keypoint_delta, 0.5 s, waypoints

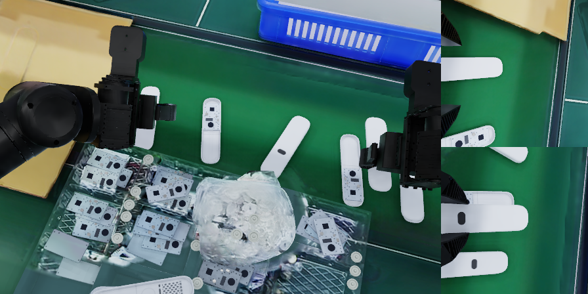R 276 714 406, -1 91 41, 99 6 -12, 36. L -138 717 524, 5 79 61, 99 3 -12, 73. Camera 762, 0 85 52, 100 0 0

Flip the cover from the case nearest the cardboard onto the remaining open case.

R508512500517502500497497504 L498495513500511488490514479
